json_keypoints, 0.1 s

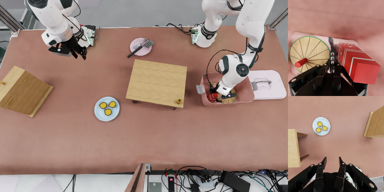R 365 -353 338, 0 0 -100, -18 -98 0, 49. L 480 536 23, 0 0 -100, 19 -98 0, 24. Camera 869 35 1046, -34 -2 -94, 0 100 -2
{"right": {"points": [365.2, -352.7, 458.4, 371.8, -319.1, 338.4, 359.2, -386.6, 338.4]}, "left": {"points": [480.6, 535.8, 142.5, 484.5, 514.6, 22.4, 476.1, 557.8, 22.6]}}

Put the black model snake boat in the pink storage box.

{"right": {"points": [365.4, -352.8, 458.3, 372.0, -319.4, 338.2, 359.4, -386.6, 338.3]}, "left": {"points": [480.7, 536.0, 142.5, 485.8, 508.1, 22.5, 474.8, 564.3, 22.6]}}
